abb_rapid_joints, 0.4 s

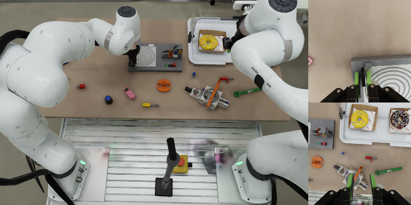R joints 10 -46 11 -144 5 117 16, 368 -268 291, 31 2 -95, 7 -100 0, 36. L joints -29 5 0 -128 0 136 -117, 463 139 39, 1 0 -100, 100 -1 1, 16. Camera -208 25 1051, 42 1 -91, 2 -100 0
T_ROB_R: MoveAbsJ [10.2,-46.1,11.0,-143.9,4.8,117.0,15.7], vmax, fine, tool0;
T_ROB_R: g_MoveTo 35.8;
T_ROB_L: MoveAbsJ [-28.9,4.5,-0.4,-128.3,-0.5,135.8,-117.0], vmax, fine, tool0;
T_ROB_L: g_MoveTo 16.4;

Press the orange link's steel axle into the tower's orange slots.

T_ROB_R: MoveAbsJ [10.3,-43.5,10.7,-145.7,9.1,115.3,19.2], vmax, fine, tool0;
T_ROB_R: g_MoveTo 36.4;
T_ROB_L: MoveAbsJ [-28.7,0.0,-0.2,-127.2,-0.9,130.1,-113.8], vmax, fine, tool0;
T_ROB_L: g_MoveTo 16.6;
